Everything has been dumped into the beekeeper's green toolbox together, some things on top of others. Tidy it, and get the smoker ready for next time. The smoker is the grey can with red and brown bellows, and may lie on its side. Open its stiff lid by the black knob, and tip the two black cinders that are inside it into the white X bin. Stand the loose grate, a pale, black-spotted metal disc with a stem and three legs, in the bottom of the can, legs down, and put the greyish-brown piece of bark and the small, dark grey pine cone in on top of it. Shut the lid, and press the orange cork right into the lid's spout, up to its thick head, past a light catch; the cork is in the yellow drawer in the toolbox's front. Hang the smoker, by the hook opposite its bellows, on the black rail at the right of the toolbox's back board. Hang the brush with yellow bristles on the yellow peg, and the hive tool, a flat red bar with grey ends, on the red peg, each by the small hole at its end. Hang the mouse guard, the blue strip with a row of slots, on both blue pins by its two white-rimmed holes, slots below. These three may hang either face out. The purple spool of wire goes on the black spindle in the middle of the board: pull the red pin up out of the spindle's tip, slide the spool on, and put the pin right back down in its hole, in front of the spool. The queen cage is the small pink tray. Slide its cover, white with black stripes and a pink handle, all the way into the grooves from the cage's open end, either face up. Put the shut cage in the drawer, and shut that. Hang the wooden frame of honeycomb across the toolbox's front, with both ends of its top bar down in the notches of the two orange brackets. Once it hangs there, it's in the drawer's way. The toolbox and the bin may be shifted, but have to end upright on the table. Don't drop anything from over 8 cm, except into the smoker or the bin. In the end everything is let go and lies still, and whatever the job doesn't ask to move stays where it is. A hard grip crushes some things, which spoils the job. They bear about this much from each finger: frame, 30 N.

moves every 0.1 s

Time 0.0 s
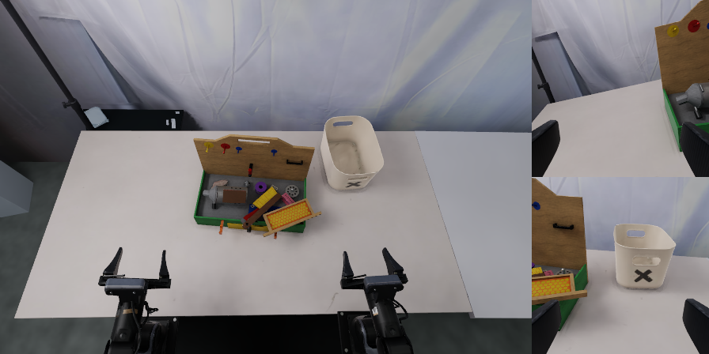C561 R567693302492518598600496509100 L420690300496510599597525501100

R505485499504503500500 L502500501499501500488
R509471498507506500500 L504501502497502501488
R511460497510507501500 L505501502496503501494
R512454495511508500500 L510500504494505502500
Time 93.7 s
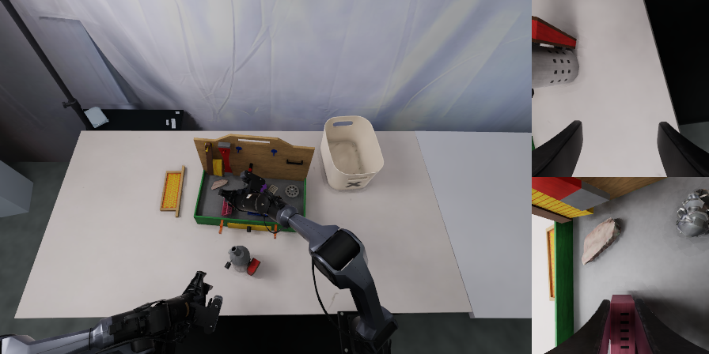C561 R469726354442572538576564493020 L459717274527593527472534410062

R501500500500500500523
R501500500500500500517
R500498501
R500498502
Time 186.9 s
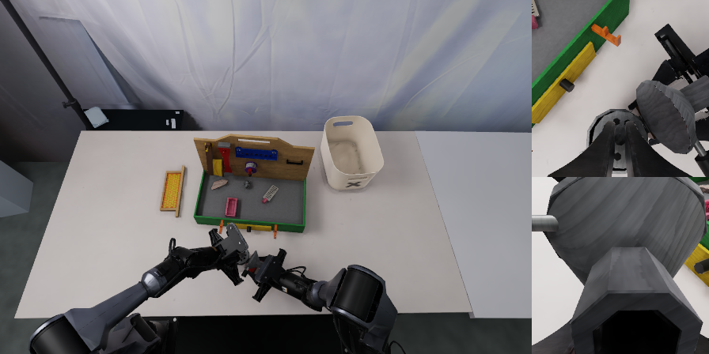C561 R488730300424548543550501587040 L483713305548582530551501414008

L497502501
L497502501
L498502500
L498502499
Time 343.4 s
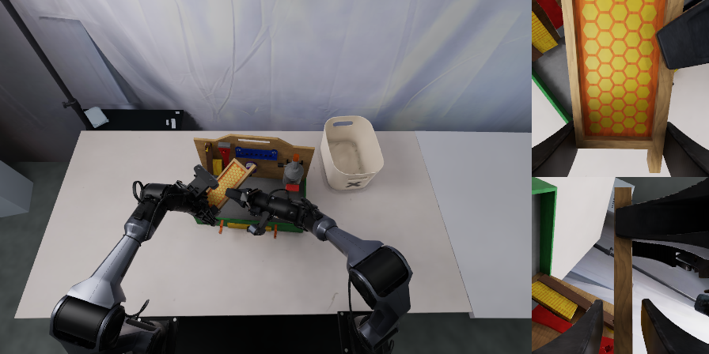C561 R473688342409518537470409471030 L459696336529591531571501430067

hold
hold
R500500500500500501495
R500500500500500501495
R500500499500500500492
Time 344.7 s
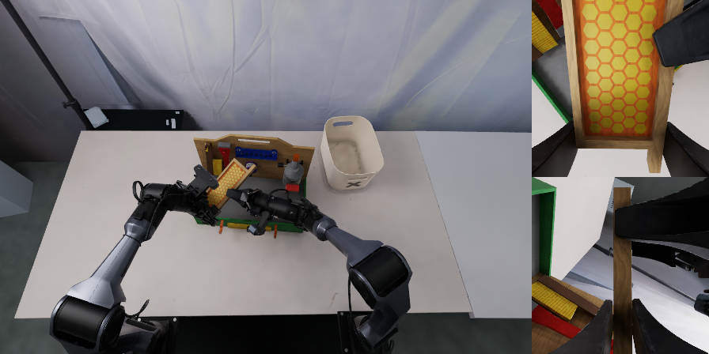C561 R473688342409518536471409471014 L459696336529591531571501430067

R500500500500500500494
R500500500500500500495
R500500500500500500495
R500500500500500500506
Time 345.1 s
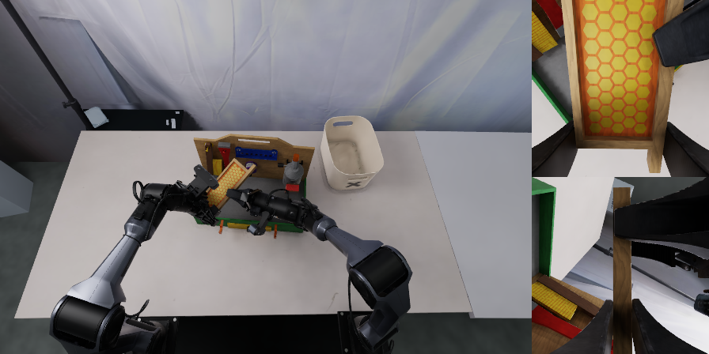C561 R473688342409518536471409471014 L459696336529591530571501430067

hold
hold
hold
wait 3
L500500500500500500522
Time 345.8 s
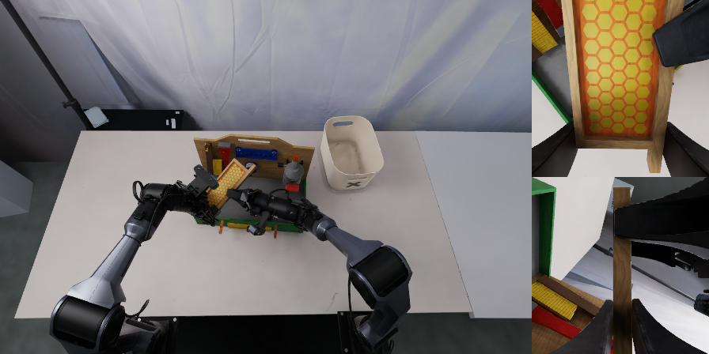C561 R473688342409518536471409471014 L459696336529591531571501430071

L500501500500500500522
L500501500500500500513
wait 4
L499497499
L498493498
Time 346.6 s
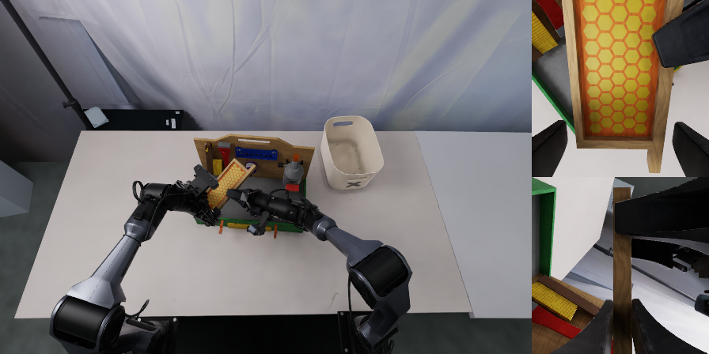C561 R473688342409518536471409471014 L459696336529591531571501430087

R500500497498502499500 L494484495
R500500495497504499500 L491475492
R503501487492509498500 L482471490500497500500
R505501481489513497500 L473471489500495500500
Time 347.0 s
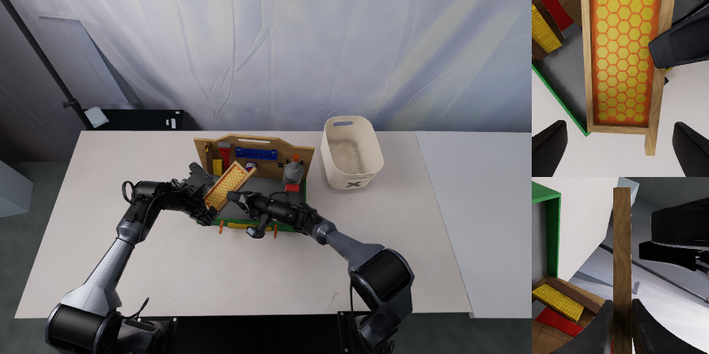C561 R474689339411522540467408477014 L456689333530590531572500430087

R507502479486514497500 L463480490500490501500
R510503480485514497500 L457487491500487501500
R510504483487512498500 L462493493499488501500
R511505484487511499500 L460499492499487501500
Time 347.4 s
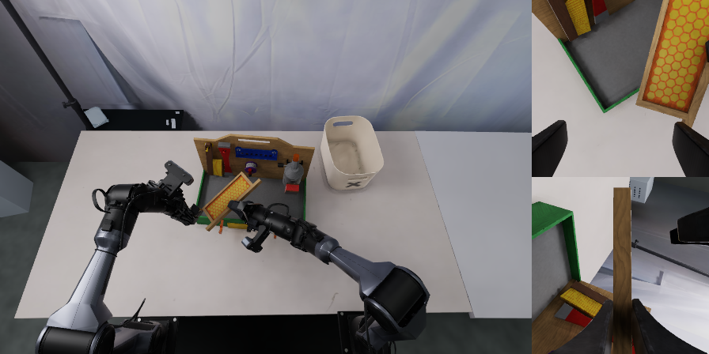C561 R476690332418531548462408495014 L445684332526590535580500440087

R512506484486511499500 L457502491499485501500
R511506484487510499500 L458502491499486501500
R512507482485511499500 L457501490499485501500
R513509480483512500500 L456501490500484501500
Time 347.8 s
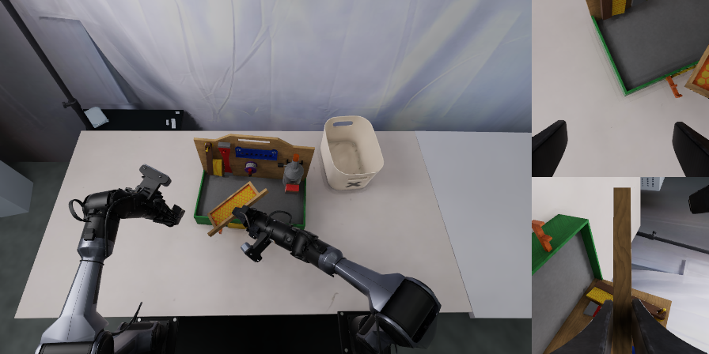C561 R479692327424540552461409513014 L431684329520590539589500454087

R511507485486509500500 L467502490500488501500
R512508484485509500500 L476502492499492501500
R512509482483510500500 L481501493500493501500
R513511479481512500500 L486501495500495502500
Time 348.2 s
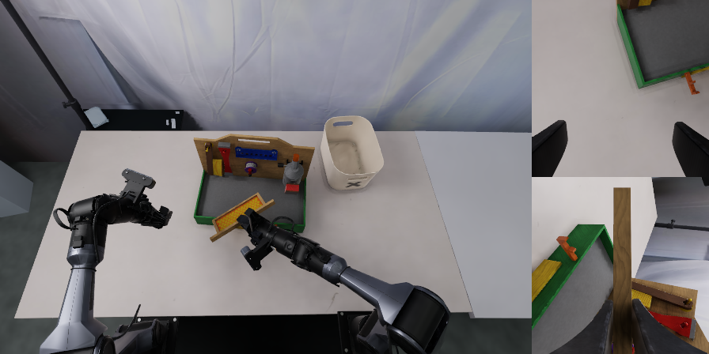C561 R482695322430549552464413534014 L424684327516590541593500463087

R513512478480512501500 L492501495500497501500
R512512480479512501500 L495501497
R511511481478513501500 L495501498
R509510481478512501500 L495501498
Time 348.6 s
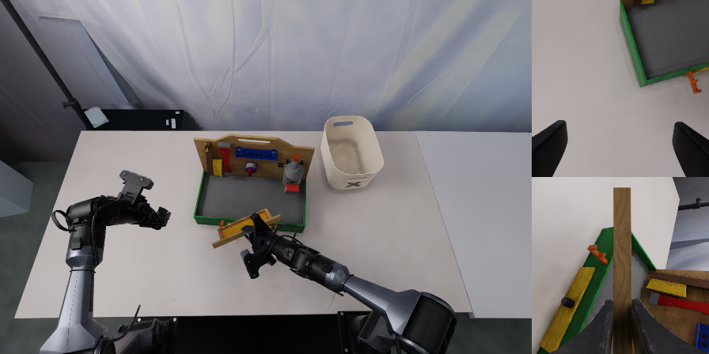C561 R485698317437559550470422554014 L423684327516590541593500464087

R508509482478511502500 L496500498
R504506484479510503500 L497500499
R501504485480511503500 L498500499
R499504487480511502500 L498500499
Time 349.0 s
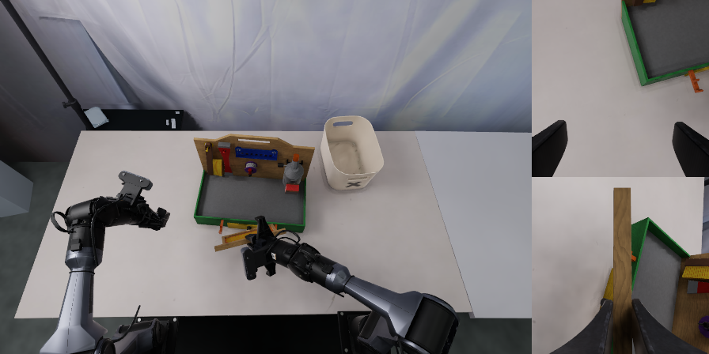C561 R488702312443571542481440578014 L423684326515590541593501464087

R498505488480511501500
R497508491479511500500
R496512492478511500500
R495515495478511499500
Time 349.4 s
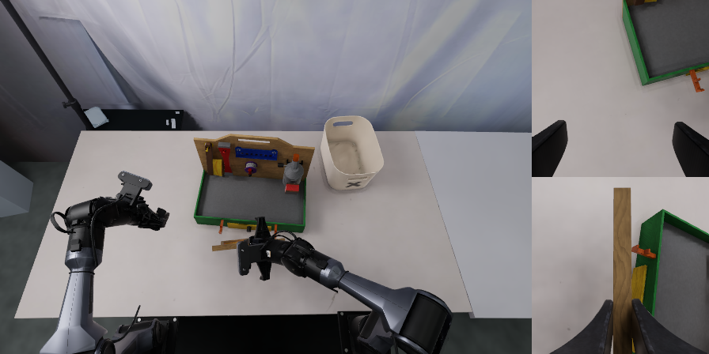C561 R486705309447579532492458591014 L422684326515590541593501465087

R496516499477511499500
R496519505477511498500
R496522508477510497500
R497524511479507496500
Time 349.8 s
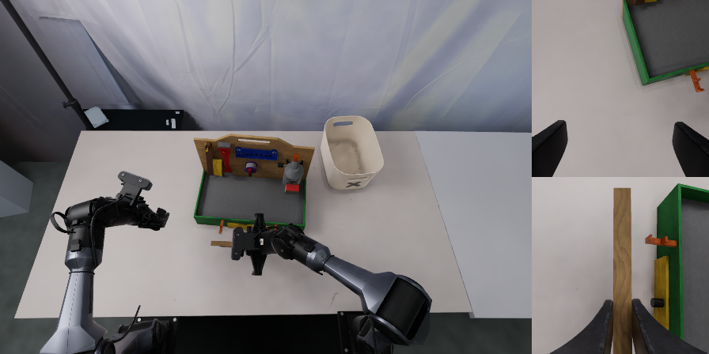C561 R485712311453587518504482598014 L422684326515590541593501465087

R499524511482505496500
R500521509486503497500
R501512504491501498500
R501509504494499499500
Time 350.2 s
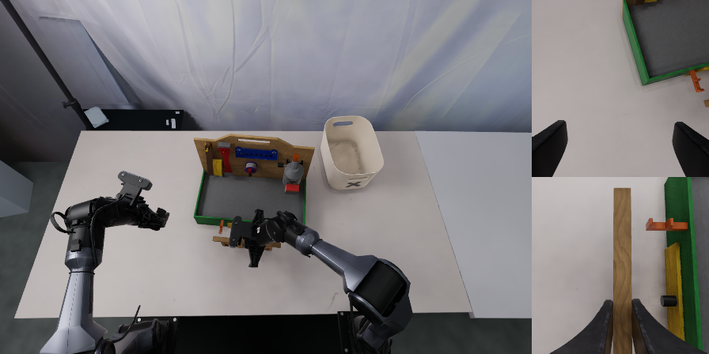C561 R484718315457590508509496600014 L422684326515590541594501465087

R501508504496499500500
R501508505496499500500
R501507504496499500500
R500506504497499500500
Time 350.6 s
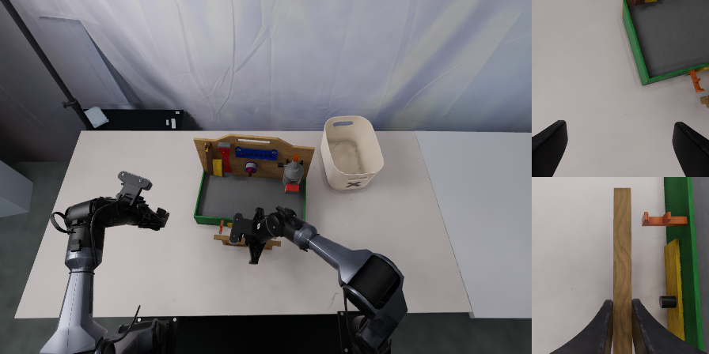C561 R484721317457590505509499600014 L422684326515590541594501465087

R500505503497499500500
R501505503
R501505503
R501503502
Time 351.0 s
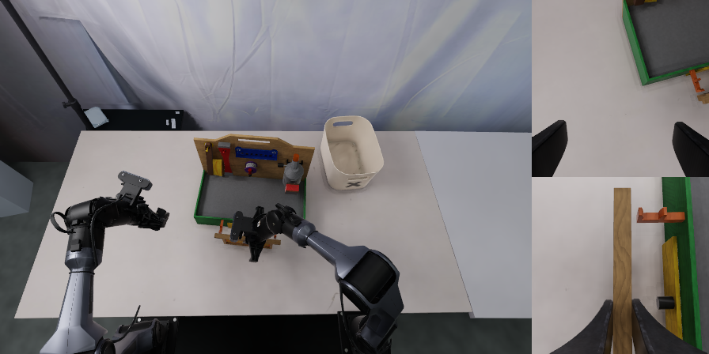C561 R485723318458591504510500600014 L422684326515590541594501465087

hold
hold
hold
hold
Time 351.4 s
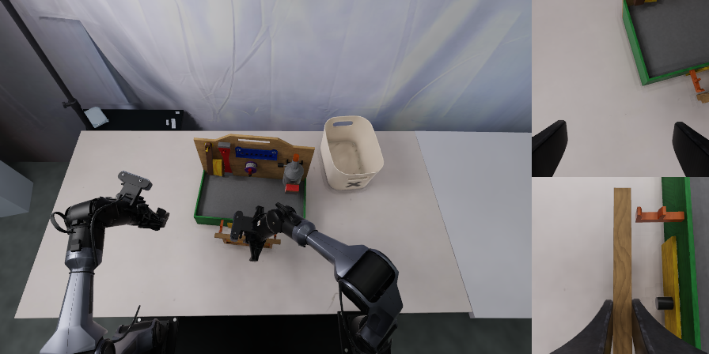C561 R485723319458590504509500600014 L422684326515590541594501465087

hold
hold
hold
hold
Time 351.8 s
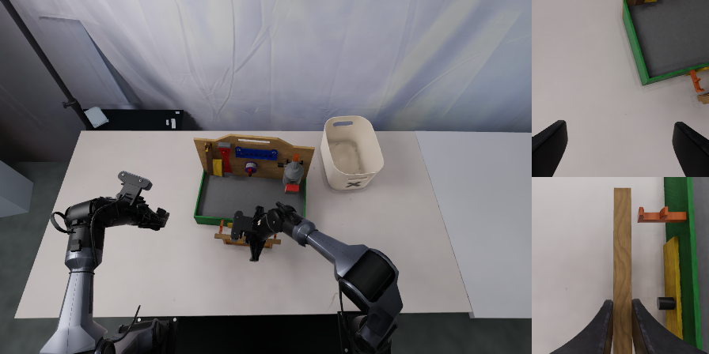C561 R485723318457590502508501600014 L422684326515590541594501465087

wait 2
R500500501
R500500502500499499500
R499500505
R499500509
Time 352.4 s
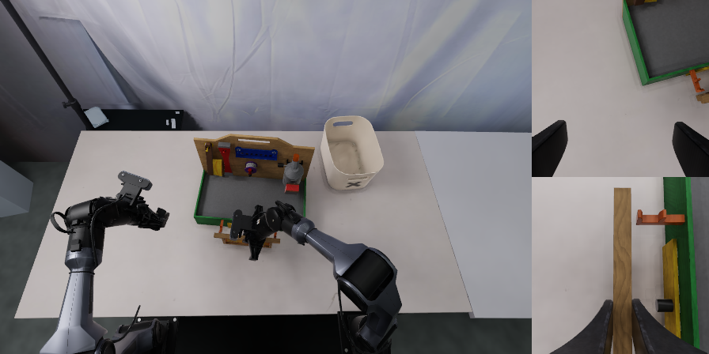C561 R484723319457590502508502600014 L422684326515590541594501465087

R501501511
R502501511
R503501509
R503501508
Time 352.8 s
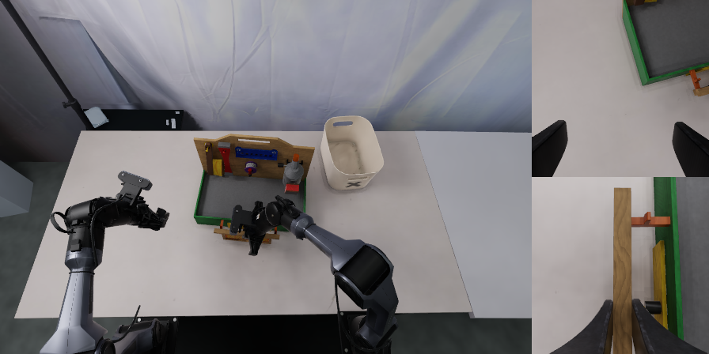C561 R484723322457590502509502600014 L422684326515590541594501465087

R503501508
R502501507
R502501506
R502501505
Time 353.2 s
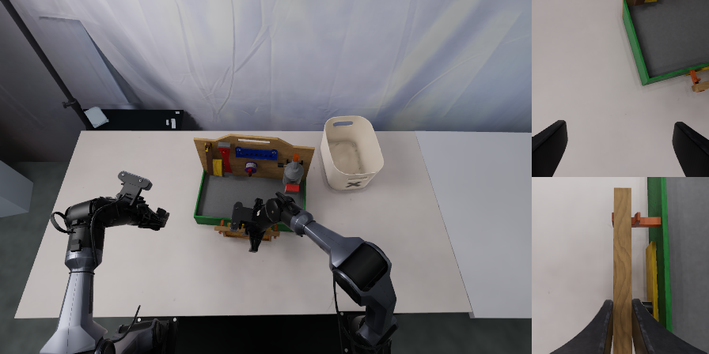C561 R484723325457590502508502600014 L422684326515590541594501465087

R502501503
R502501502
R502501501
R502501501
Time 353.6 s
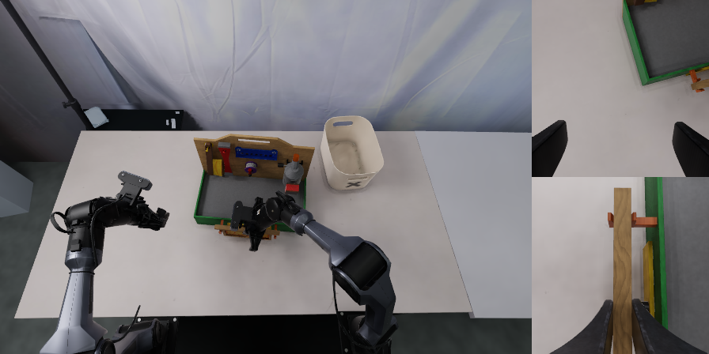C561 R484723326457590502508502600014 L422684326515590541594501465087

hold
hold
hold
hold
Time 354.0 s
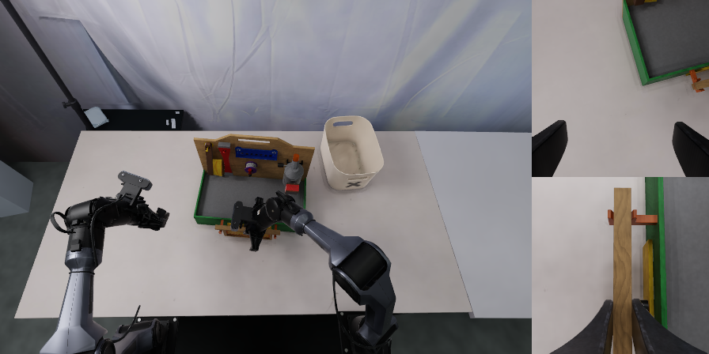C561 R484723326458591502508501600014 L422684326515590541594501465087

hold
R500501500
R499502500501500500500
R499505500
R498507500
R498509499
R498511498
R498509497
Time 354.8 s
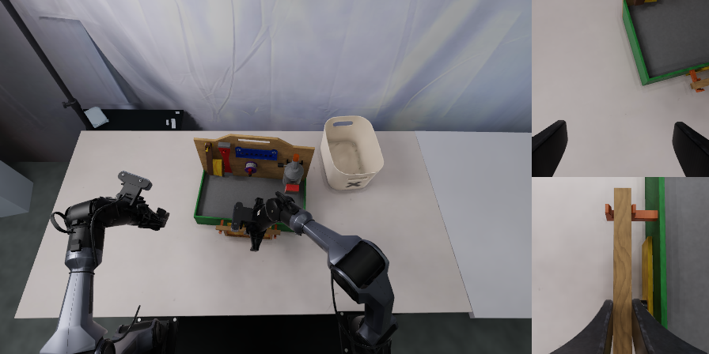C561 R485726326459591502507500600014 L422684326514590541594501465087

R498507497
R497506498
R497505498
R498504498
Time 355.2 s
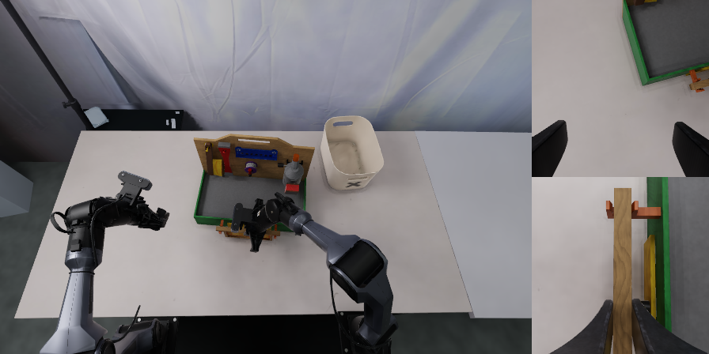C561 R485727326459591502507501600014 L422684326514590541594501465087

R498503498
R498502498
R497502498
R498502498
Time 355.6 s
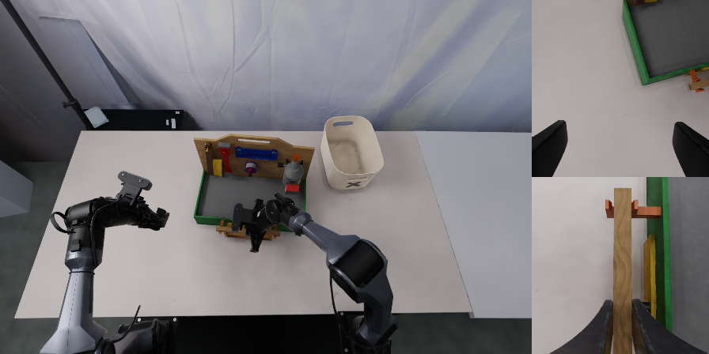C561 R484727326458591503507500600014 L422684326514590541594501465087

R498501498
hold
hold
hold
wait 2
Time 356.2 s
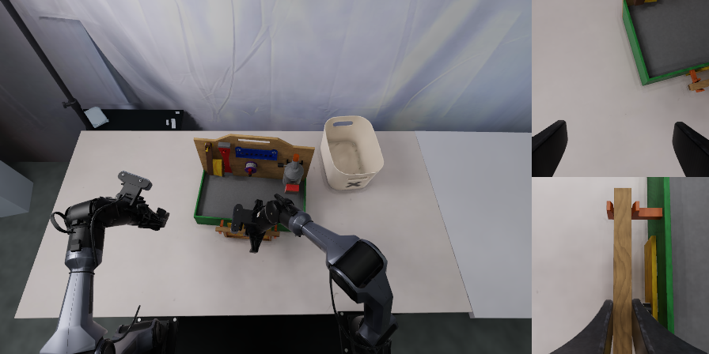C561 R484727326458591503508500600014 L422684326514590541594501465087

R500500500500500500514
R501500500500500500514
R500500500500500500508
hold
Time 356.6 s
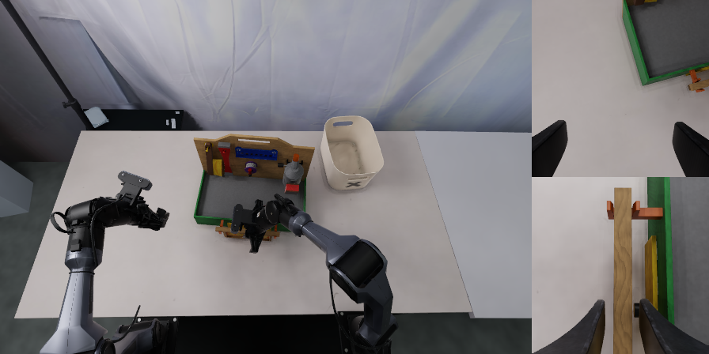C561 R484727326458591503508500600027 L422684326514590541594501465087

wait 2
R501495500
R502491500
R505480499
R507469498
R512460500500501500533
R517456504500503500533
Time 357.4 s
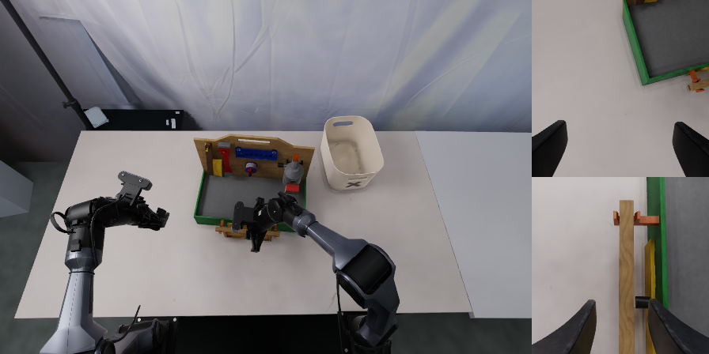C561 R486719325457590503508501600050 L422684326514590541594501465087

R528458510500510499518
R537461513500515498500
R541467516500518497500
R542473517501519498500
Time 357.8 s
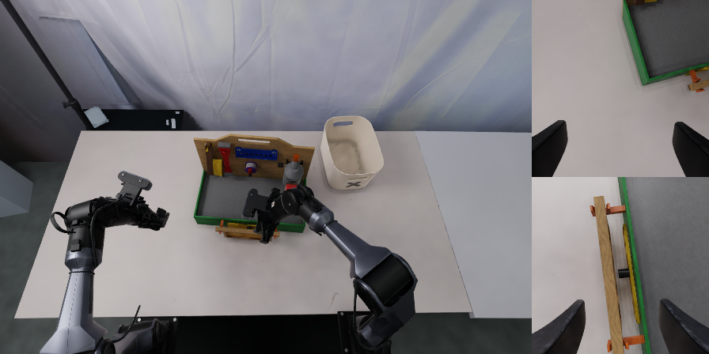C561 R496708329459591509524501597059 L422684326514590541594501465087

R535481514500515498500
R536484514500516498500
R538484515500517498500
R534486513500515499500
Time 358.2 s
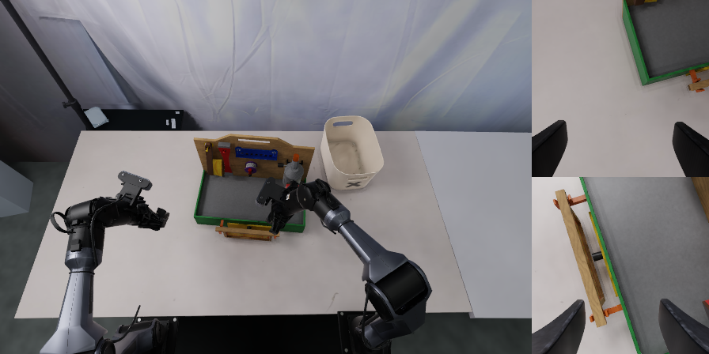C561 R505703334462591516539500592059 L422684326514590541594501465087

R535486514500516499500
R538486516500517499500
R534489514500515499500
R536488515501515500500
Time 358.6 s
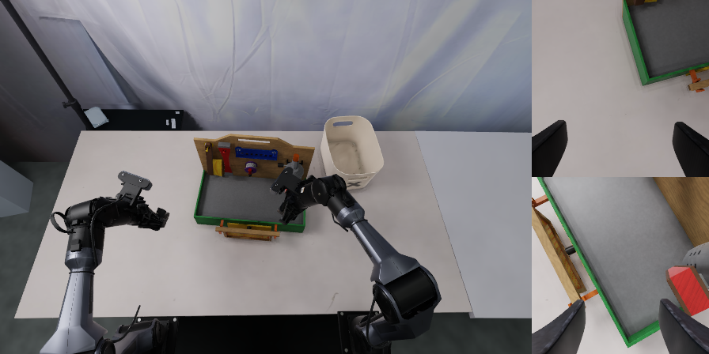C561 R515699339466591523555500584059 L422684326514590541594501465087

R538486517501516500500
R534487515501515500500
R535487516501516500500
R537485519502517500500
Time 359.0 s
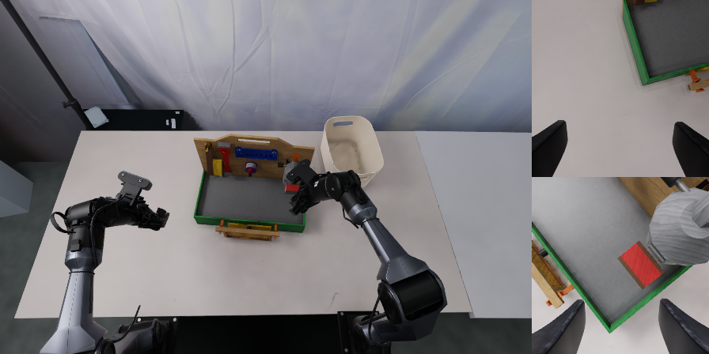C561 R526696345470591529570501572059 L422684326514590541594501465087

R535484518502515501500
R536483518503515501500
R538483519503516501500
R536484518503515501500
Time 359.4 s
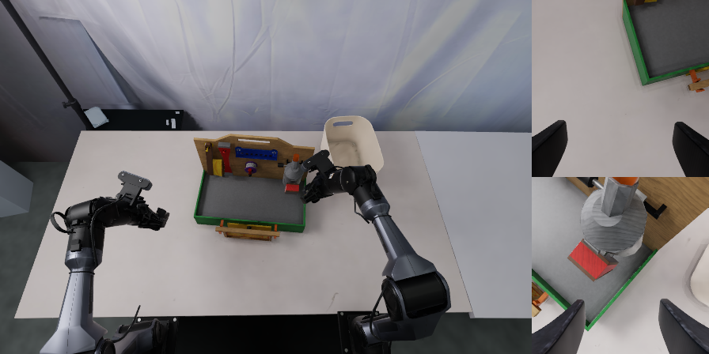C561 R536693352473590535581501558059 L422684326514590541594501465087

R539484518503515500500
R541485519503516500500
R540486518502515500500
R537489516502514500500
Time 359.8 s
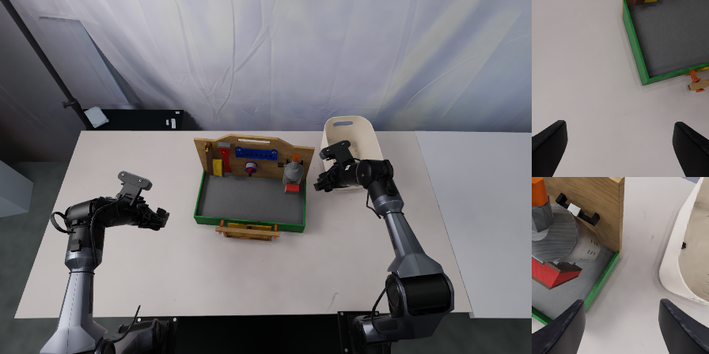C561 R548689358478588542590501544059 L422684326514590541594501465087

R532492513501512500500
R528494511501510500500
R524494510501508500500
R520495508501507500500
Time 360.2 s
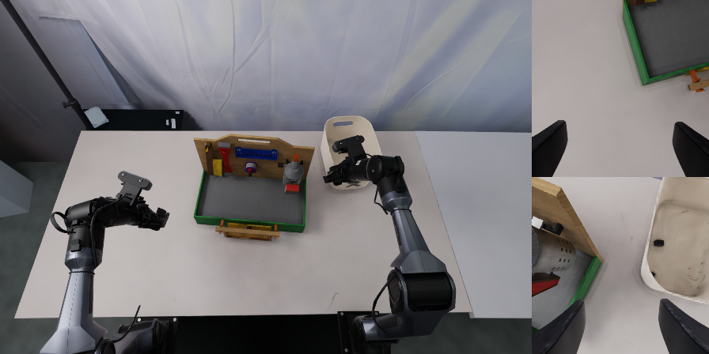C561 R555687361482587546594502534059 L422684326514590541594501465087

R516496507501505499500
R514496506500505499500
R514496506500504499500
R515496505500504499500
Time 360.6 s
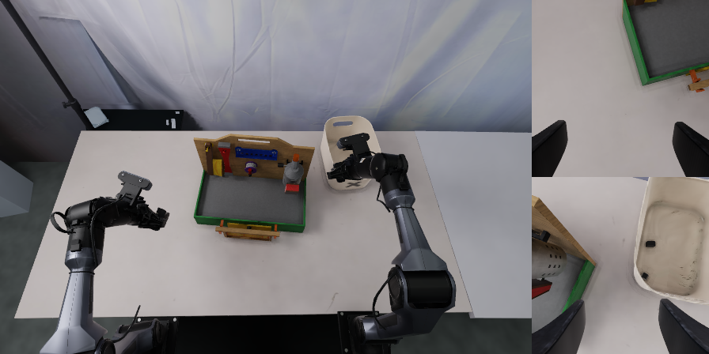C561 R558686363483587547595502530059 L422684326514590541594501465087

R515497504500504499500
R514497504500504499500
R511497503500503499500
R509498502
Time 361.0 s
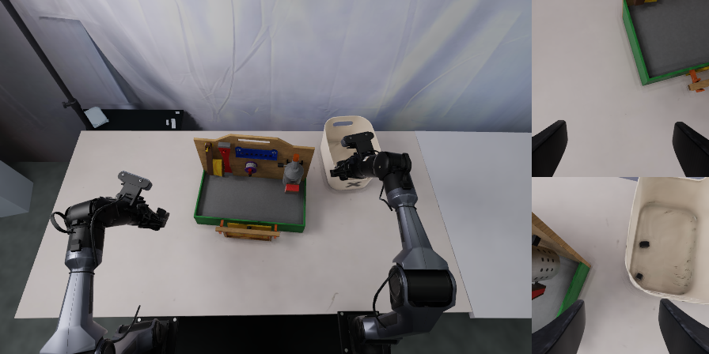C561 R560686364484587548596502528059 L422684326514590541594501465087

R507498501
R506498501
R506498501
R506498501
R505499501
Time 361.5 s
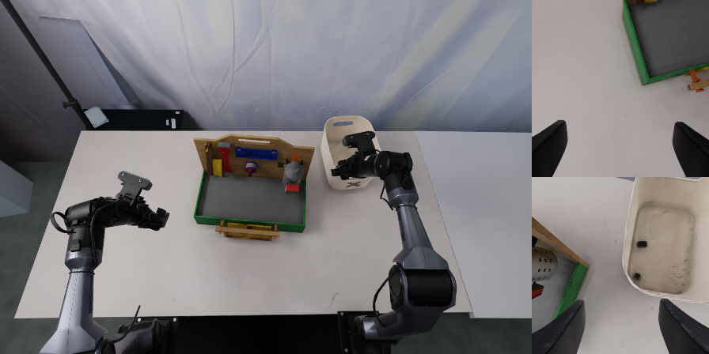C561 R561685364485587548596502527059 L422684326514590541594501465087

R503500500
R502500500
hold
hold
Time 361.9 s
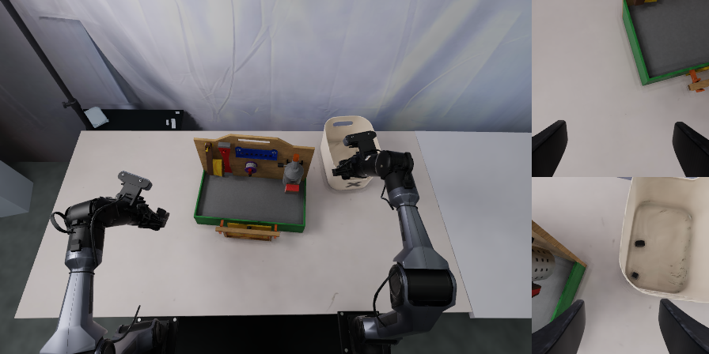C561 R562685364486587547596501527059 L422684326514590541594501465087

hold
hold
hold
hold
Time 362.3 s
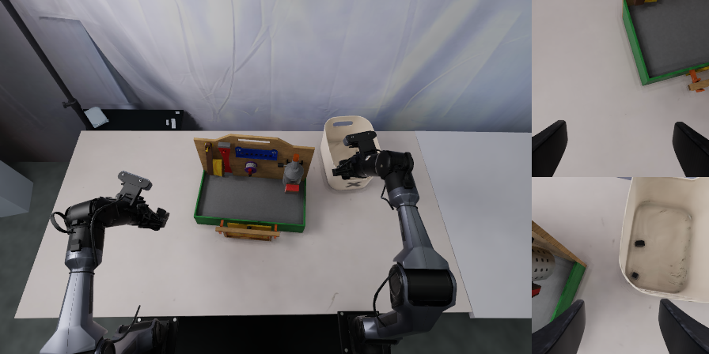C561 R562685364486587547596501527059 L422684326514590541594501465087

hold
hold
hold
hold
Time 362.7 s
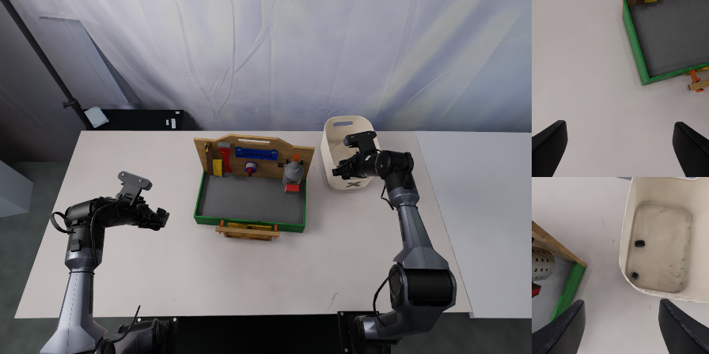C561 R562685364486587547596501527059 L422684326514590541594501465087

hold
hold
hold
hold
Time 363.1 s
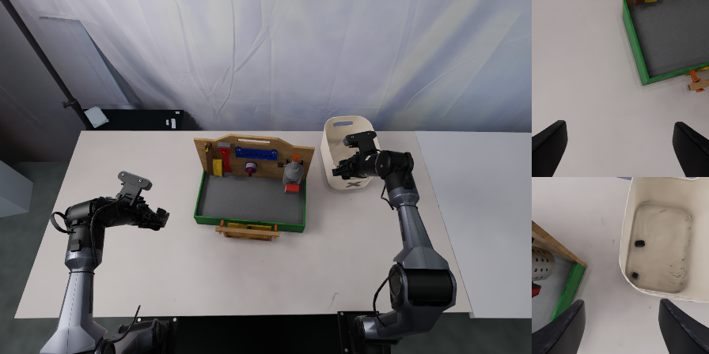C561 R562685364486587547596501527059 L422684326514590541594501465087

done
